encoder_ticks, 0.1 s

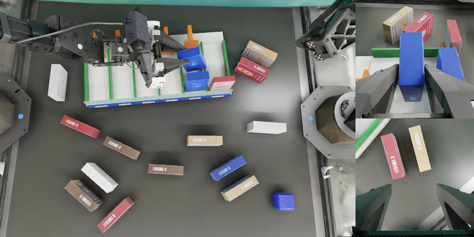R joints -43 -43 47 1 60 -1, 154 -295 215, 29 33 -90, 75 -67 0, 44. L joints 20 18 36 20 -41 -12, 136 -37 130, 12 -96 -25, -99 -12 -1, 20. Camera -137 -3 677, 21 -3 -98, 1 -100 4
1563,1562,2577,2057,2728,2038,44,2275,2251,2463,2278,1577,1915,20

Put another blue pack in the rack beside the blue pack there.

1563,1562,2577,2057,2728,2038,43,2275,2275,2471,2267,1551,1929,8
